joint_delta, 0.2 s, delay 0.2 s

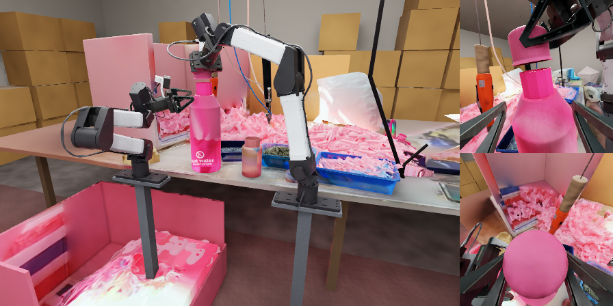R joints 77 104 124 -52 35 19, 203 128 411, 71 54 -44, 61 -79 1, 69. L joints 6 23 9 44 62 -19, 174 177 313, 49 -84 24, -84 -53 -14, 96. Camera -813 -326 447, 90 30 -32, 32 -95 0

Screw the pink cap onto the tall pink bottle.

R493463429557475491459 L443645550555521483500
